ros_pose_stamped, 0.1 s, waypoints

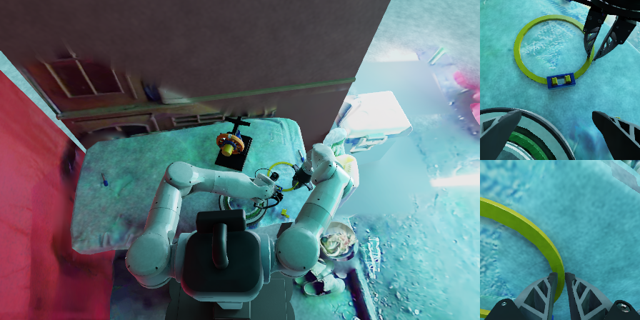R 415 -335 15, -15 31 -94, -90 -43 0, 11. L 368 -210 94, 34 -31 -89, -66 -75 1, 78. Camera -169 -33 1320, 50 -3 -86, -5 -100 0
right_pose: {position: {x: 0.4151, y: -0.3354, z: 0.0153}, orientation: {x: -0.832, y: 0.528, z: 0.146, w: 0.092}}
right_gripper: {position: 0.0107}
left_pose: {position: {x: 0.3680, y: -0.2102, z: 0.0935}, orientation: {x: 0.909, y: -0.344, z: 0.217, w: 0.087}}
left_gripper: {position: 0.0777}

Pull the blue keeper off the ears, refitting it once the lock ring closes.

right_pose: {position: {x: 0.4150, y: -0.3352, z: 0.0143}, orientation: {x: -0.830, y: 0.531, z: 0.145, w: 0.092}}
right_gripper: {position: 0.0000}
left_pose: {position: {x: 0.3698, y: -0.2143, z: 0.0895}, orientation: {x: 0.917, y: -0.323, z: 0.219, w: 0.083}}
left_gripper: {position: 0.0786}
